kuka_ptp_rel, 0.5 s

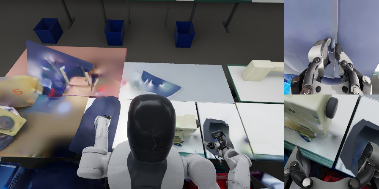R joints -146 -61 148 -121 -34 -43 29, 249 -455 248, 76 29 -58, 37 -93 2, 121. L joints 81 -85 -99 -92 95 -26 -87, 339 373 27, 6 19 -98, -27 -94 -20, 8. Camera -126 8 1301, 57 3 -82, 5 -100 0

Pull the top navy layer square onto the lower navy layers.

L: PTP_REL {A1 -1.25, A2 -6.27, A3 -0.20, A4 -0.12, A5 6.33, A6 3.39, A7 -0.19}
L: GRIP(0.0)
